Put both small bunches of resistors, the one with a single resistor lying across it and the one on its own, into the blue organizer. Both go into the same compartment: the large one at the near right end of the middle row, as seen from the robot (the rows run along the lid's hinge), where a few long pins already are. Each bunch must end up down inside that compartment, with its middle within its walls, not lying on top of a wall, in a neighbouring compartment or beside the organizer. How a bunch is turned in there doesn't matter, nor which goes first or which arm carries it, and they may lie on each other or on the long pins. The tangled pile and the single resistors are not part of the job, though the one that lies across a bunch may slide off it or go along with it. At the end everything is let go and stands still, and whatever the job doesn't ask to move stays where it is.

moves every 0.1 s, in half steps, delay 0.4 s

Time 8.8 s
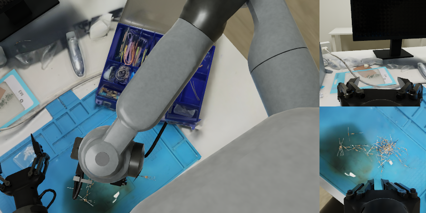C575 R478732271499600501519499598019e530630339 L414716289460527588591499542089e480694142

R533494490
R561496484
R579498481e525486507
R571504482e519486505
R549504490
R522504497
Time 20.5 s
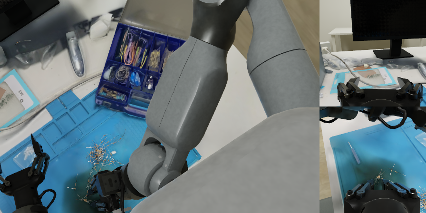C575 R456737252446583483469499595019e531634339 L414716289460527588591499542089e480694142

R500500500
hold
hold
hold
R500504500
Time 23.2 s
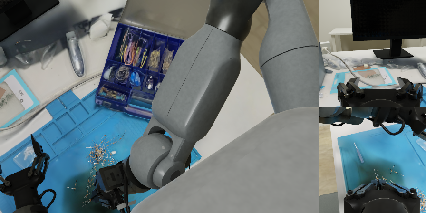C575 R462727255450583476457500590005e545625341 L414716289460527588591499542089e480694142

R580476625507466501497
R578482623506466499497
R579486619506464499497
R582492619506464499497
R583496614503464500497e556512478
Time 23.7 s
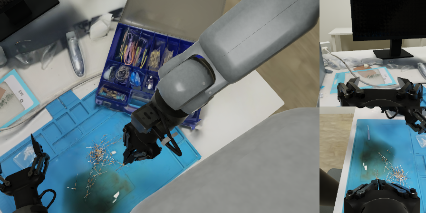C575 R484718279462584462429499570005e579604337 L414716289460527588591499542089e480694142

R584502613503468500497e547522486
R581508610503472500497
R577520599504476498497
R569530590504480498497
R549544557501488498497
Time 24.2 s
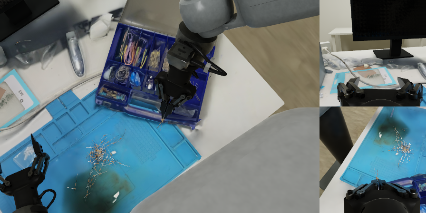C575 R506717306478585453408499540005e595601331 L414716289460527588591499542089e480694142

R531554532e496530512
R515546507e497528510
R503532500
R498516499
R500506500
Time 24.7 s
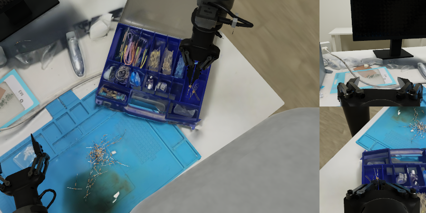C575 R521725324487587452403500526005e597605331 L414716289460527588591499542089e480694142

hold
hold
hold
hold
hold
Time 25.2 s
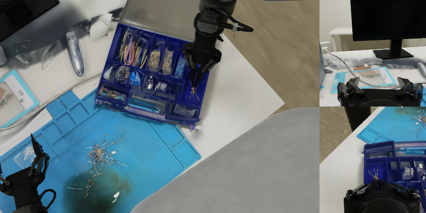C575 R521729324486586451403500526005e596608332 L414716289460527588591499542089e480694142

hold
R500498500500498500515
R500498500500498500515
R500488500500500500512
R502478501
R500454500
R500438500
R496430502500500503527
R496430502502500501527
R498448503502502501519
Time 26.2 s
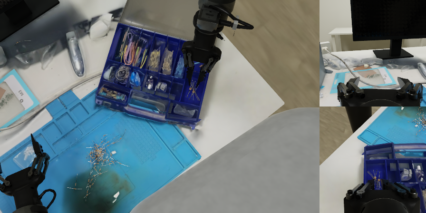C575 R522723324487586451403500525018e598606331 L414716289460527588591499542089e480694142

R496464502500500503505
R500484500
R500494500
hold
hold
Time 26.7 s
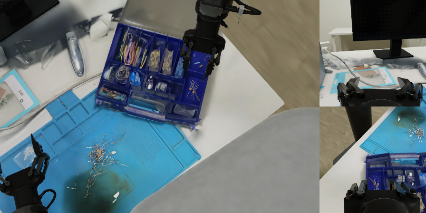C575 R521711325487586452403500525044e602603328 L414716289460527588591499542089e480694142

hold
hold
hold
hold
hold
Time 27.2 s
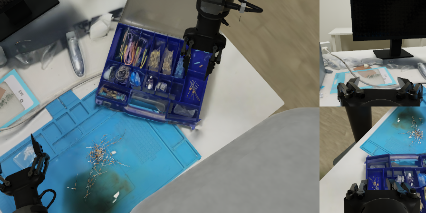C575 R521711325487586451403499525044e603603327 L414716289460527588591499542089e480694142

hold
hold
hold
hold
hold
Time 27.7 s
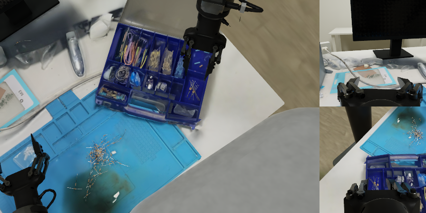C575 R521710325486586451403499525044e603603327 L414716289460527588591499542089e480694142

done
